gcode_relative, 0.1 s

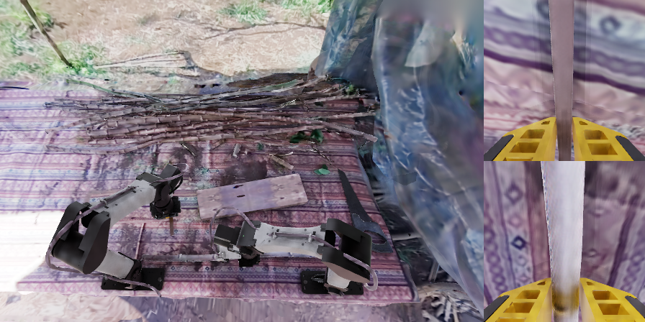R 80 -51 28, 0 -1 -100, 100 8 0, 18. L 218 237 21, -2 1 -100, 21 -98 -1, 11. Camera -95 -19 957, 51 0 -86, 2 -100 1

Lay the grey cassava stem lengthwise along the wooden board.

T1 G91 G1 X0.0 Y0.0 Z0.0 A0.0 B0.0 C0.0 S5.7
T2 G91 G1 X2.9 Y-6.8 Z14.1 A0.0 B0.3 C-4.2 S0.0
